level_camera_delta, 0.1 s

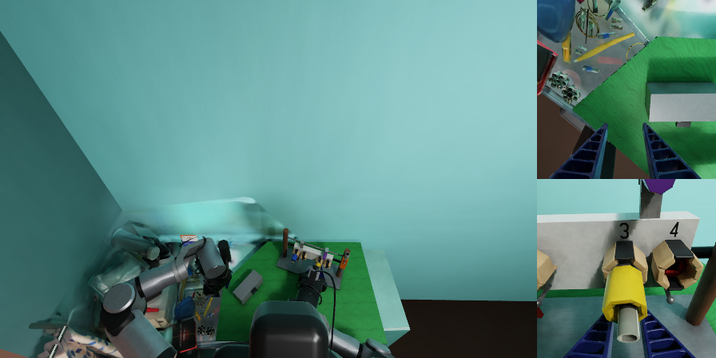R 206 1120 543, 37 23 90, 93 0 -38, 27. L -206 1045 409, -3 100 2, 65 0 76, 40. Camera 1267, -1 71 71, 100 2 0

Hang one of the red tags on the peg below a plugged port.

R500496498500500500473 L500500500500500500501
